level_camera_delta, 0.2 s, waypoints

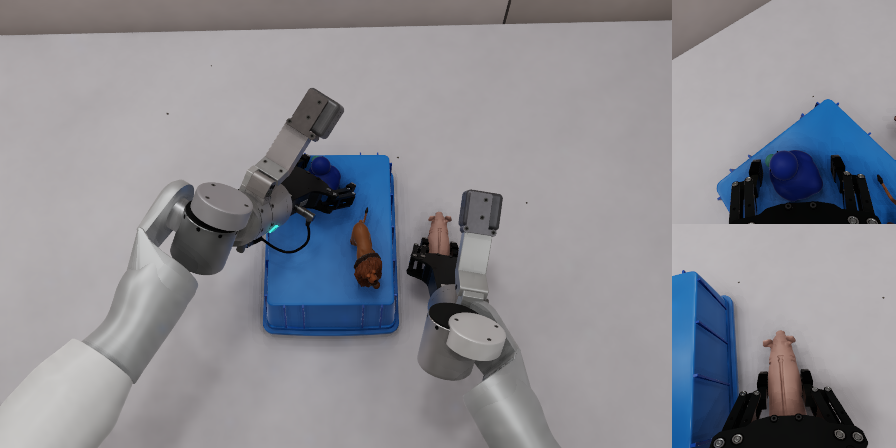R 134 1044 474, -1 64 77, 98 14 -11, 31. L -14 987 550, 43 67 61, 82 0 -58, 65. Camera 1078, 0 90 44, 100 0 0

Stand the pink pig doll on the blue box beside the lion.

R499471500500499500486 L498472500501500500501
